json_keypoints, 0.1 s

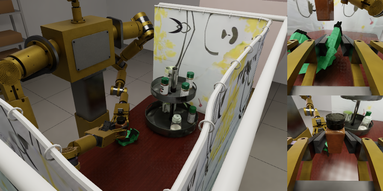R 330 -140 168, -26 87 -42, 96 29 0, 41. L 260 -88 64, 59 -81 -6, -81 -59 -2, 25. Camera 888 -693 803, -52 68 -52, 79 61 0
{"right": {"points": [360.8, -244.4, 219.1, 300.4, -149.0, 168.3, 359.2, -131.4, 168.4]}, "left": {"points": [189.5, 8.6, 70.5, 241.9, -101.5, 63.2, 278.4, -74.9, 64.0]}}

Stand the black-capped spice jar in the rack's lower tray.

{"right": {"points": [360.8, -244.2, 219.2, 320.1, -142.9, 168.4, 339.3, -137.2, 168.5]}, "left": {"points": [188.2, 8.7, 68.1, 224.6, -113.1, 60.4, 293.3, -62.9, 61.9]}}
